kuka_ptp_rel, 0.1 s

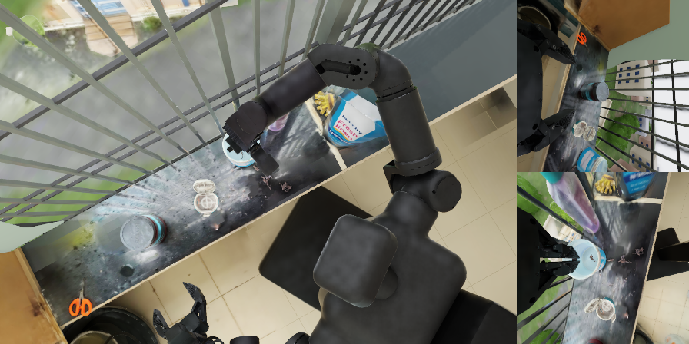R joints 63 -148 -44 -103 0 -8 53, 443 -139 167, 10 -3 -99, 29 96 0, 5. L joints 20 9 30 -153 -15 68 -56, 375 349 230, 79 -19 -59, -26 -97 -4, 103. Camera 286 9 1407, 5 -8 -100, -85 -53 0

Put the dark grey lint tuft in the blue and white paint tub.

R: PTP_REL {A1 0.15, A2 -0.09, A3 0.14, A4 0.02, A5 0.04, A6 0.09, A7 -0.12}
R: GRIP(0.0)
